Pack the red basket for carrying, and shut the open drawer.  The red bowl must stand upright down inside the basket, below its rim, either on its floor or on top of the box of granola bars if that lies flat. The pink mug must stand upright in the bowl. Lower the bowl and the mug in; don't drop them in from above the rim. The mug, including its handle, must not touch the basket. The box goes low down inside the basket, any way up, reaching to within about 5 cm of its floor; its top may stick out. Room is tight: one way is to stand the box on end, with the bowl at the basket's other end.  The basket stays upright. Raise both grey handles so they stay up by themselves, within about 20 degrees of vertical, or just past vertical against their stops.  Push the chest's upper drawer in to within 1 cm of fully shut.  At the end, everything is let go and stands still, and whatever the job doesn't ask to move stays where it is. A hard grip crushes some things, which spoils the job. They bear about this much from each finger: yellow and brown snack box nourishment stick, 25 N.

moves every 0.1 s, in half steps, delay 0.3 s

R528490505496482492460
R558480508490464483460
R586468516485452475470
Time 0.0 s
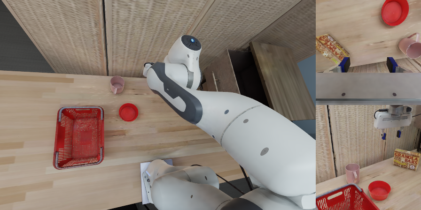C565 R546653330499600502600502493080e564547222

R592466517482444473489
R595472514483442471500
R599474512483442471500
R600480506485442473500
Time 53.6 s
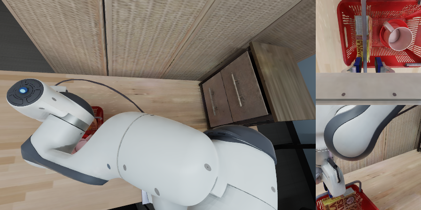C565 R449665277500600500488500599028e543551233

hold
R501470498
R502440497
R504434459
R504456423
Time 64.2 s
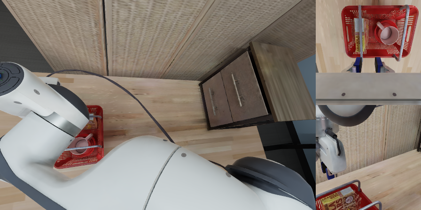C565 R450645275499600500486500599027e549548220

R498496513
R498496513
R500496510
R501498506
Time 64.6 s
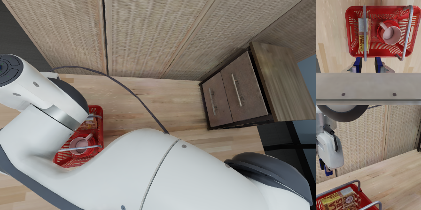C565 R449643279499600500486500599027e548548222

hold
hold
hold
hold
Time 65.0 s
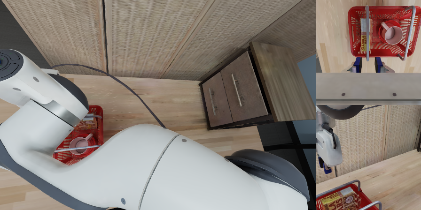C565 R449643280499600500486500599027e548549223

hold
hold
hold
hold
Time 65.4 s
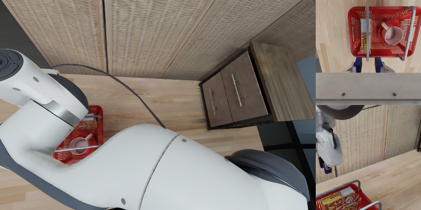C565 R449643280500600500486500599027e548549223

hold
hold
hold
hold
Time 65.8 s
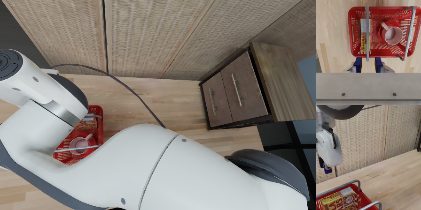C565 R449643280500600500486500599027e548549223

hold
hold
hold
hold
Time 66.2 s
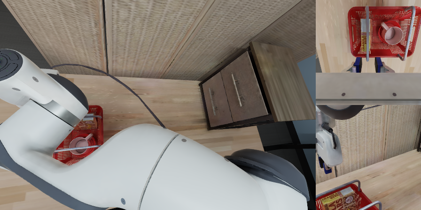C565 R449643280500600500486500599027e548549223

done
